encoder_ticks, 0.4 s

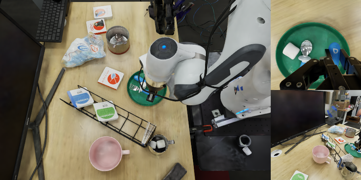R joints 12 -2 -14 -161 0 159 17, 376 -15 79, 0 1 -100, 35 94 0, 22. Camera 454 275 851, 0 -37 -93, -100 1 0
2186,2023,1885,222,2050,3857,2244,22

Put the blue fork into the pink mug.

2187,2028,1886,226,2052,3859,2243,0
